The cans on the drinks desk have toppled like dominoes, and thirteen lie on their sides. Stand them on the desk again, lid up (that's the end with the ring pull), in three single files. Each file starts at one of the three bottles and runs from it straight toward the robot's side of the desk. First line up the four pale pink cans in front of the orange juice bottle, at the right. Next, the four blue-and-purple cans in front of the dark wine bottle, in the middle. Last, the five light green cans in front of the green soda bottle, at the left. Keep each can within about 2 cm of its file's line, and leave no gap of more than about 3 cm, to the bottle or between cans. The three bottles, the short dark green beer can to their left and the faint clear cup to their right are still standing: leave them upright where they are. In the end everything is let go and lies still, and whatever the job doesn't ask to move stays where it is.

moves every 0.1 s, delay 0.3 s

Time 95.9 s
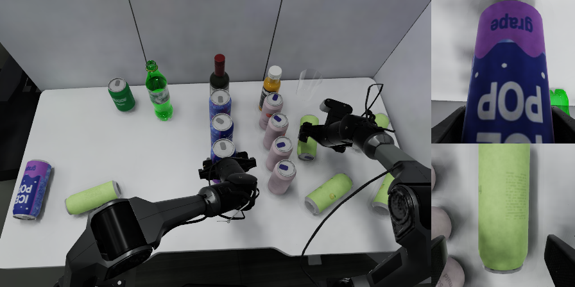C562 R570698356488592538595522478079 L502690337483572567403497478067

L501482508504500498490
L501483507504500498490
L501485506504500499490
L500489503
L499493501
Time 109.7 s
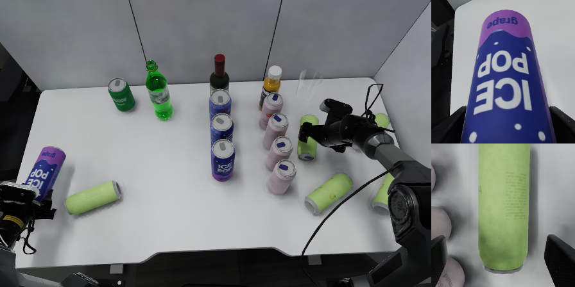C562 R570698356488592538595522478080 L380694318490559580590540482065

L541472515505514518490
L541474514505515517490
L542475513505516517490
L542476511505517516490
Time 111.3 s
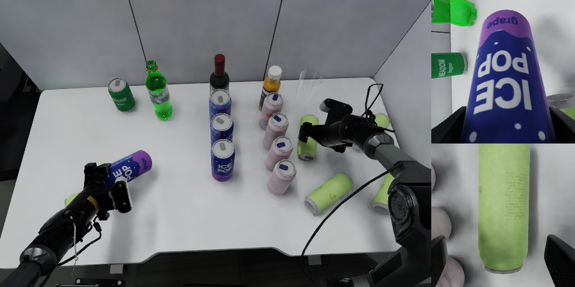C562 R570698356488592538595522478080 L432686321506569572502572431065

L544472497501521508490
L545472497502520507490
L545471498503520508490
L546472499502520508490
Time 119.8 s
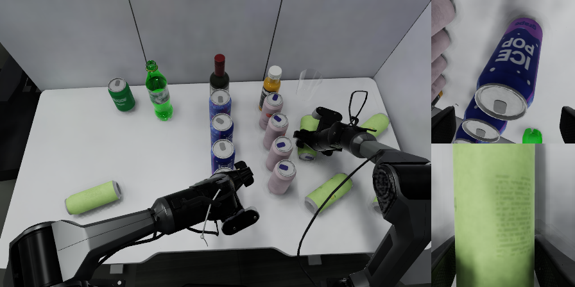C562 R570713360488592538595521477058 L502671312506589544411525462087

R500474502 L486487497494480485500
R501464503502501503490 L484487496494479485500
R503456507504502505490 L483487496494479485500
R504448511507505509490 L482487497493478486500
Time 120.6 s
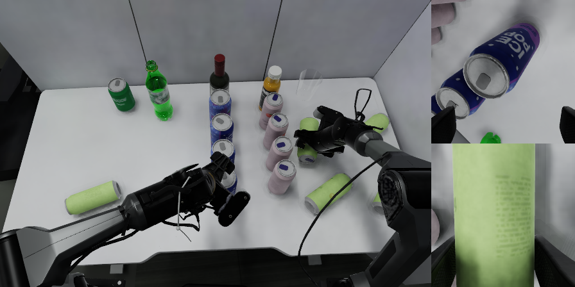C562 R568707355483594530593526474058 L494667311512592538438537430087

R500439514512508512490 L478491497493478488500
R498439514512509512490 L478492497492477489500
R496439514512509512490 L477494497492477490500
R494439514512510513490 L477495496492477490500
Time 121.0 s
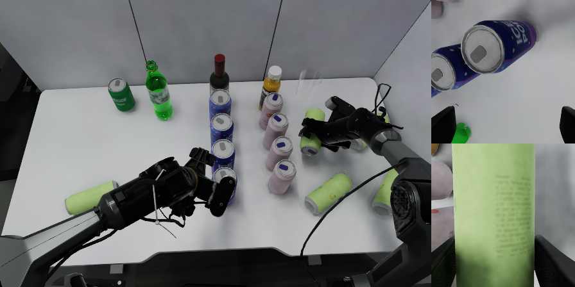C562 R567693356472589536585540466058 L486665311515593534465537414087

R491440514512510514490 L476497496491477491500
R488441514512511515490 L475498496491476492500
R485442514512511515490 L476499496491476493500
R482444514512511516490 L476501495490476493500
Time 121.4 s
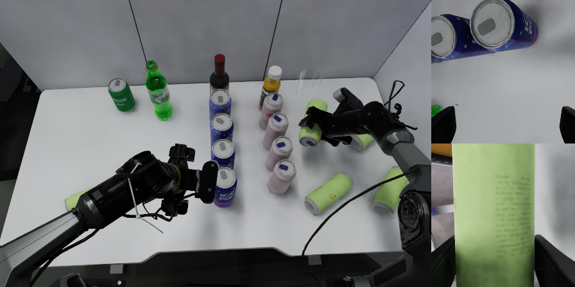C562 R563682357463584541576552461058 L480664311518593531492533406087

R478445514511510516490 L476501495490477493500
R474448514511510517490 L477502495490477493500
R473449515511510516490 L478503496491477494500
R473450515511511516490 L478504496491476494500
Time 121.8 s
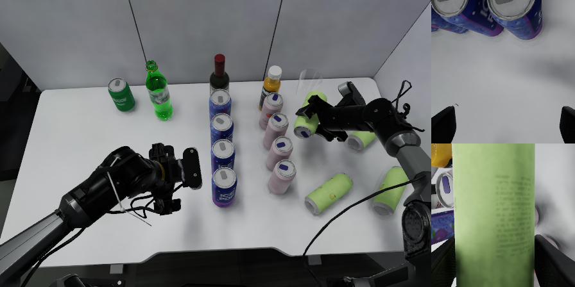C562 R558674358456577547563563455058 L473664310517595527516524404087

R473452514510511516490 L478505496490476495500
R473454513510511516490 L479505496490476495500
R472456512509510516490 L480505495490477495500
R472457512509510515490 L480506495490477495500
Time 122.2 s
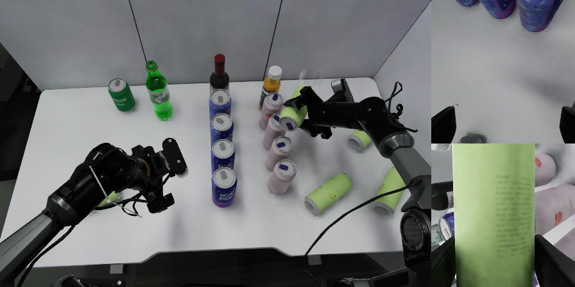C562 R546666360448568552546574450058 L465666310517596522545512412087

R472459510508510515490 L481506496490477495500
R472459510508510514490 L481506496490476495500
R473460510508510514490 L482507496490476495500
R473460509507510514490 L482508496490476495500
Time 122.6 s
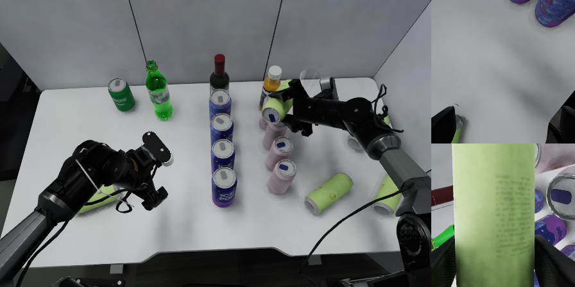C562 R534661362443559557531580448058 L459668310517597517567501426087

R473461509507510514490 L482509496490477496500
R473461510506510515490 L483509496489477496500
R473461511506510514490 L483510496489477496500
R473460511506511514490 L484511496489477496500
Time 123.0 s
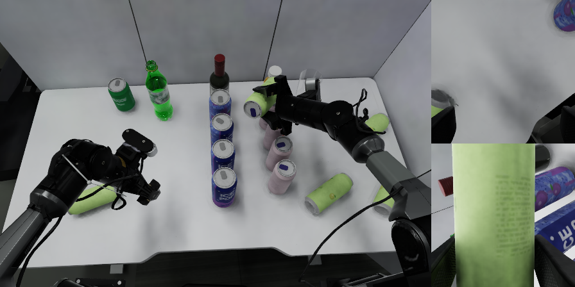C562 R524657362440553560518582446058 L454671310518597513583492444087

R473458511506511514490 L484511495489477496500
R473458510506511515490 L484511495489477495500
R473458510506510515490 L484511496489477495500
R473459510505511515490 L485511496488477495500
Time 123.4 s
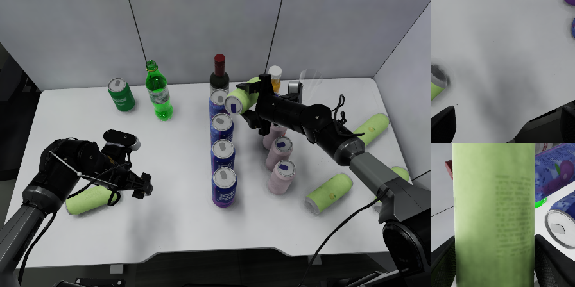C562 R510653362439546564502582443058 L448674311520598509594483472087

R474459509504511516490 L485511496488477495500
R474459509503511516490 L485511496489477496500
R474459508503511516490 L485511496489476496500
R473461508502512517490 L485510496489476495500
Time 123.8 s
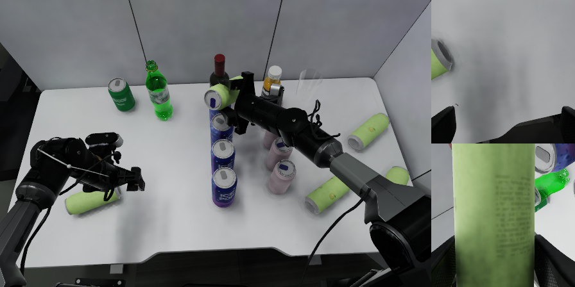C562 R500651363439540568489581442058 L443676311523597506597477496087

R473462508501512517490 L485510497489476495500
R474465508500513518490 L486510497490477495500
R474466508499513519490 L486510496490477495500
R475470508498513519490 L486509496490477494500
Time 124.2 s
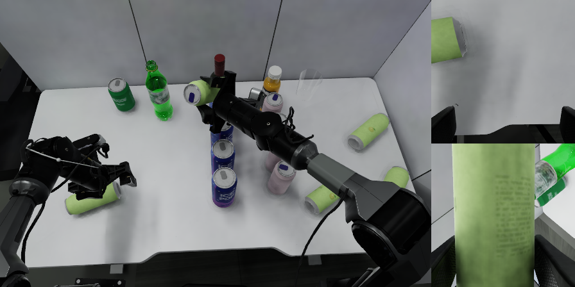C562 R488648363440535572473576441058 L437680311526596503593474524087

R475473508497513520490 L486509497490477494500
R477478509496513520490 L486509497490477494500
R479481509495513520490 L486509497490477494500
R482485510494513520490 L486509497490476494500
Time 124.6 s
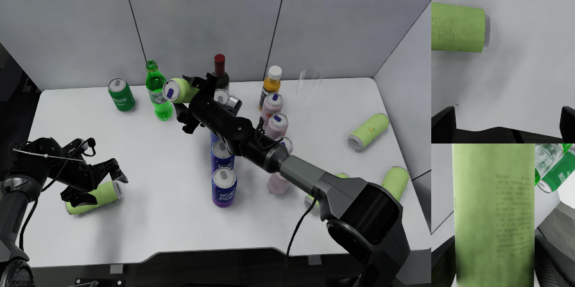C562 R476648364443531576455565439058 L431683311530595502582473550087

R484488510494513520490 L486509497491476494500
R487491511494513519490 L486509498491476494500
R489493511494513519490 L486509499491477494500
R491495512495513518490 L485509500492476494500
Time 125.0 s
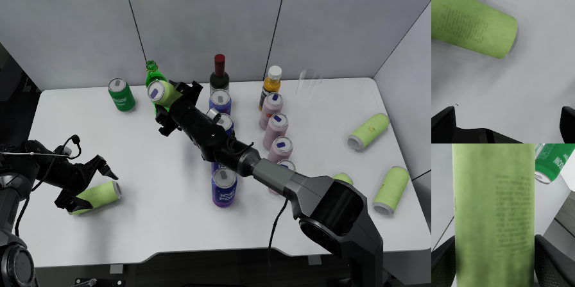C562 R465655365448532579436547439058 L425686312535593503561474575087

R492496512495512518490 L485509500492476494500
R494497512496512517490 L485509500492476495500
R495497513496512516490 L484509501492476495500
R496497513496512516490 L484509501493476494500
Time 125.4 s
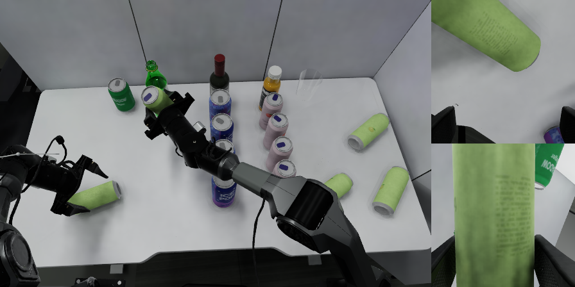C562 R459664366453534581425532443058 L420688312539592505541478589087

R497497514497513516490 L484510501493476494500
R499496514498514517490 L485510501493477494500
R500492514499514516490 L487509501494479495500
R502485513501511514490 L490507501495483495500
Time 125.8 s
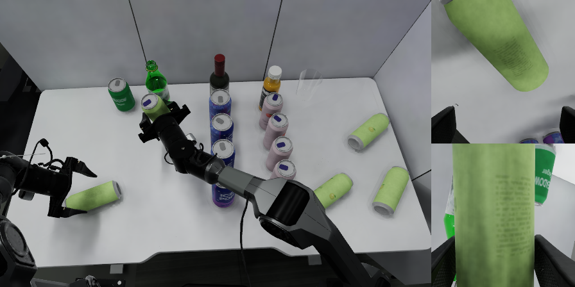C562 R456676368458538583416518449058 L414691312543590508515484598087

R503479514503509512490 L491506501495484496500
R504475515504508510490 L492506500495485496500
R504472516506508509490 L492506500496486496500
R504469515506507507490 L494505500497489497500
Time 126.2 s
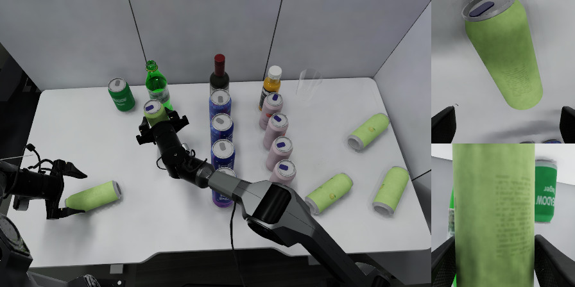C562 R454687370465540585409504460058 L409694313545588513490490599087

R505468513506505506490 L495505500497490497500
R505468511506503505490 L495505500497490496500
R505469511505503505490 L495505500497489496500
R505470511506503505490 L495505500497489496500
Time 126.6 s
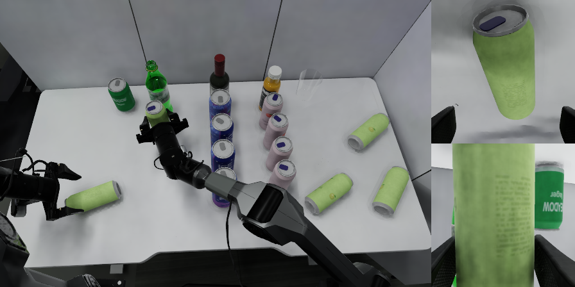C562 R454690372468538586407501464058 L406696313545588516477494597087

R505470512506502504490 L496504500497491497500
R505467511506502505490 L498503499498494498500
R505464511506502504490 L500501499498497498500
R504462510506502505490
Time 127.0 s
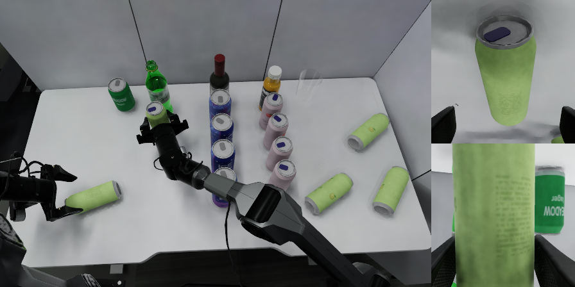C562 R454692372468538586406500465058 L404697313546587519467497594087

R505462510506502504490 L502500499
R505462510506502504490 L502500499
R505462510506502504490 L502500499
R503466508505502504490 L502500499
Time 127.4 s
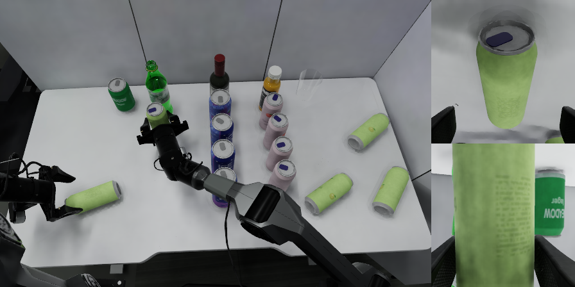C562 R454692372468538587406500465058 L404698313546587519463499593087

R504471507504502503490 L502499499
R503482505503501502490 L502499499
R503494502
R501502500
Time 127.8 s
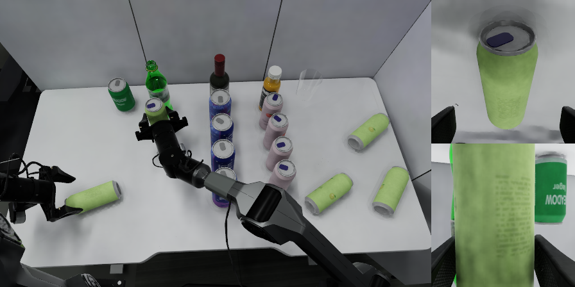C562 R454685374467534588406498466058 L404698313546587519463499593087

R500506499
R500506499
R500505499
R500505499
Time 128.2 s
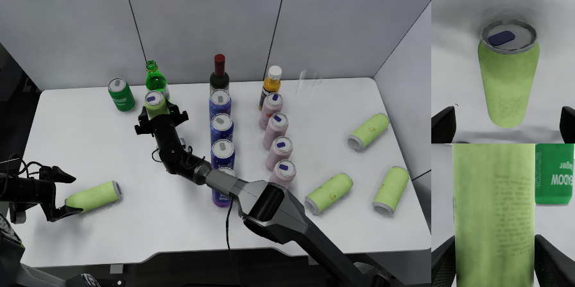C562 R454682375467532589406498466058 L404698313546587519463500593087

R500504499
R500503499
R500502500
hold
hold
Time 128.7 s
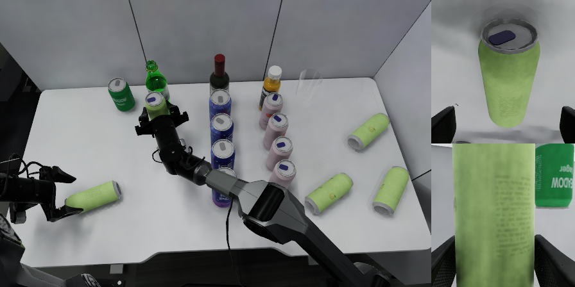C562 R454683375467532589406498466058 L404698313547586519463500593087

hold
R499506500
R499512500499500499490
R498520501
R498527501
R498526501
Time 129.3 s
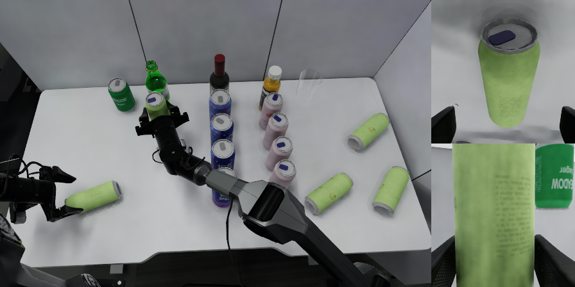C562 R454683375468532589406498466058 L404698313547586519463500593087

R498520501
R498514501500500500490
R498511501
R499508501
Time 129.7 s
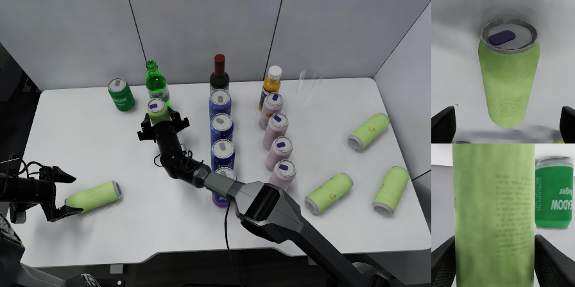C562 R454691375468534588406499467058 L404698313547586519463500593087

R499505501
R499504501
R499506501
R499506501500500499514
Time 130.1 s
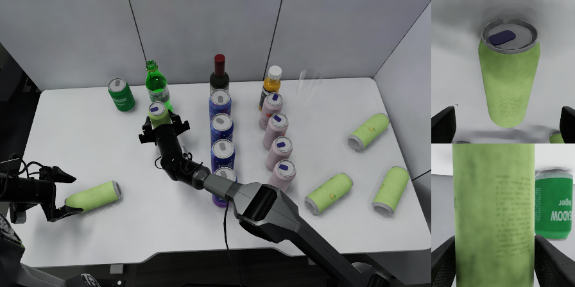C562 R454695375468534588406499467058 L404698313547586519463500593087

R499506500500500499513
R500503497499500499510
R503506494
R506504489497501497500
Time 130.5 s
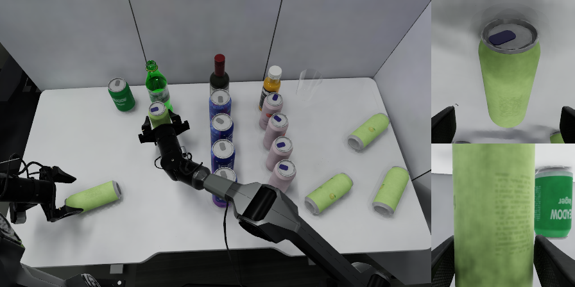C562 R454693375468533589406498467069 L404698313547586519463500593087

R508504485497501497500
R508499478497501496500
R507494473497501496500
R507488471499501492512
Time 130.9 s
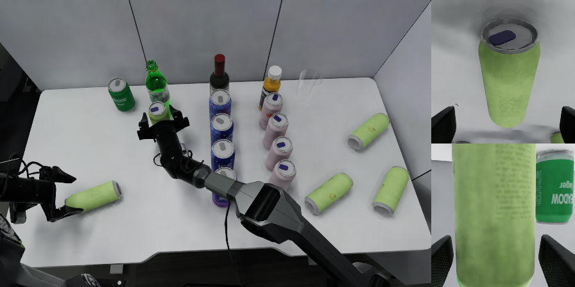C562 R455688374468532589406498467070 L404698313547586519463500593087

R507485471500502489512
R509485473499501486507
R511486474498500486500
R514488475498497486500
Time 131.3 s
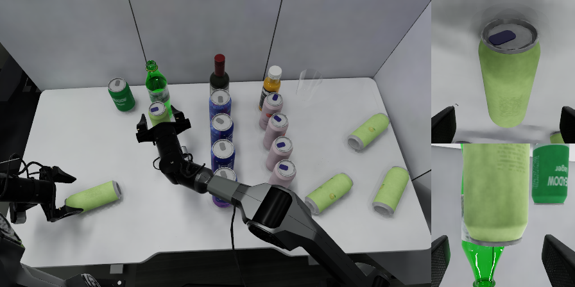C562 R457678367470531590405502468081 L404698313547586519463500593087

R516488476499496486500
R519489477499494486500
R521490478499493485500
R524493480499491485500
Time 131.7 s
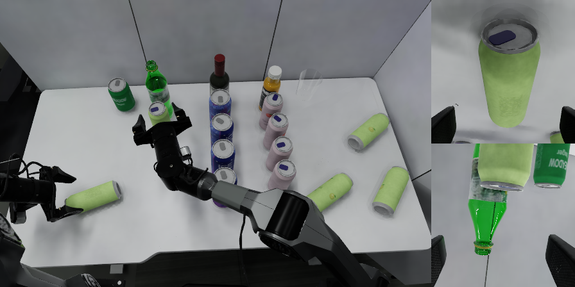C562 R461666360471532590407513466082 L404698313547586519463500593087

R526495481500489484500
R529499483500488484500
R531501486501487483500
R535505489502487482500
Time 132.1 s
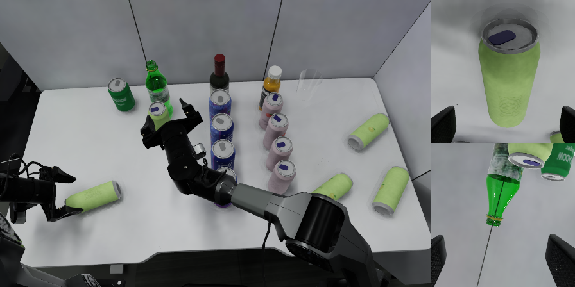C562 R469655353469533589412525460082 L404698313547586519463500593087

R537508490503486482500
R538512492503486482500
R539514493503486482500
R539517495502487482500
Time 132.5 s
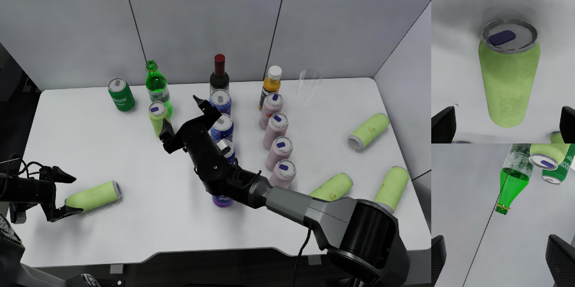C562 R481649350462534586423539450082 L404698313547586519463500593087

R539520495502487482500
R539522496501488482500
R539524495501488482500
R539526496500489482500
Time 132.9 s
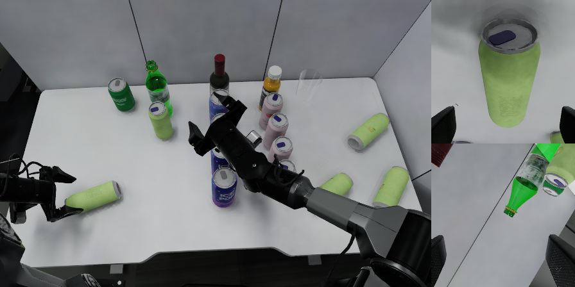C562 R493648349456534583435552445082 L404698313547586519463500593087

R539527496500489482500
R540528496499490481500
R540529495498490481500
R540530494498491481500
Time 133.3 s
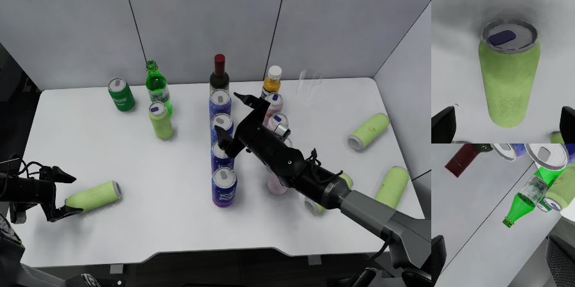C562 R507649349452537579451563440082 L404698313547586519463500593087

R539530494497491482500
R539531494496491482500
R539531493495491482500
R539531492494491481500
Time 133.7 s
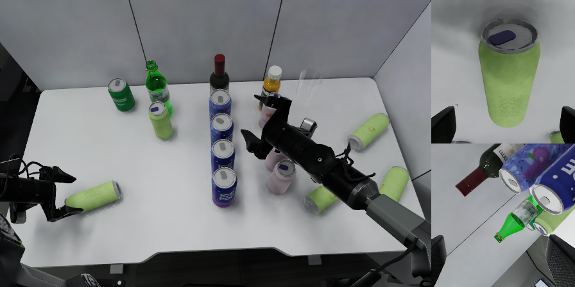C562 R523653348453544576470573439082 L404698313547586519463500593087

R539532491494491481500
R539532491493491481500
R539532490492491482500
R539532489491491482500
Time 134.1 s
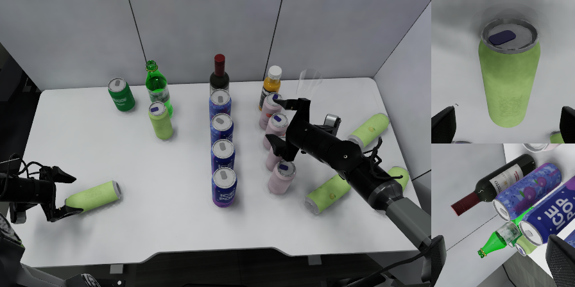C562 R535656348455552573487577437082 L404698313547586519463500593087

R539531488491491482500
R538530488490491482500
R538528488490491483500
R538526488489491483500
